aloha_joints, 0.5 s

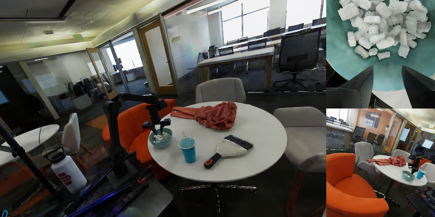R joints 4 107 78 -67 2 -39, 315 15 101, -9 -4 -99, 68 -73 -3, 32. Camera -70 -669 589, 53 76 -38, 73 -63 -25
[0.071, 1.862, 1.364, -1.169, 0.037, -0.677, 0.37]

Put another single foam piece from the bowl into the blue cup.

[0.068, 1.834, 1.325, -1.169, 0.052, -0.818, 0.38]
